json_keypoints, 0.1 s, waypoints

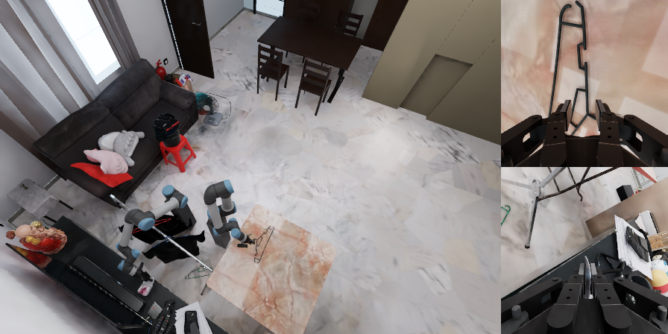R 716 -7 702, -3 84 -54, 44 50 75, 5. L 59 668 819, -17 46 -87, 22 -84 -49, 30. Camera 608 923 3115, -47 -23 -85, -44 90 0
{"right": {"points": [719.7, -108.0, 767.5, 710.2, -13.6, 693.0, 721.2, -1.1, 711.7]}, "left": {"points": [79.5, 612.6, 923.0, 65.0, 647.0, 806.2, 53.7, 689.2, 830.8]}}

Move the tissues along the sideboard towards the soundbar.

{"right": {"points": [719.2, -107.6, 763.1, 711.5, -12.4, 689.8, 720.6, -2.3, 704.7]}, "left": {"points": [80.3, 612.2, 923.5, 65.8, 646.4, 806.7, 54.5, 688.7, 831.3]}}
